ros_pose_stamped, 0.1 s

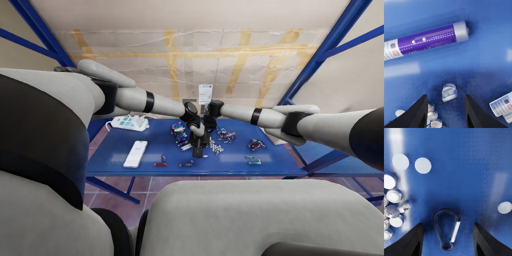R 531 -52 12, -1 0 -100, 100 3 -1, 42. L 398 18 21, 0 -1 -100, 17 99 -1, 31. Base. Camera 67 59 532, 68 -1 -73, -1 -100 0
right_pose: {position: {x: 0.5310, y: -0.0518, z: 0.0123}, orientation: {x: -0.695, y: -0.719, z: 0.004, w: 0.001}}
right_gripper: {position: 0.0418}
left_pose: {position: {x: 0.3979, y: 0.0178, z: 0.0206}, orientation: {x: 0.083, y: 0.997, z: -0.003, w: 0.002}}
left_gripper: {position: 0.0307}
base: {forward: 0.0000, left: 0.0000, turn_left: 0.000}

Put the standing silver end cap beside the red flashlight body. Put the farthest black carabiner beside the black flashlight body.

right_pose: {position: {x: 0.5316, y: -0.0511, z: 0.0119}, orientation: {x: -0.694, y: -0.720, z: 0.003, w: 0.000}}
right_gripper: {position: 0.0419}
left_pose: {position: {x: 0.3973, y: 0.0179, z: 0.0164}, orientation: {x: 0.083, y: 0.997, z: -0.003, w: 0.001}}
left_gripper: {position: 0.0322}
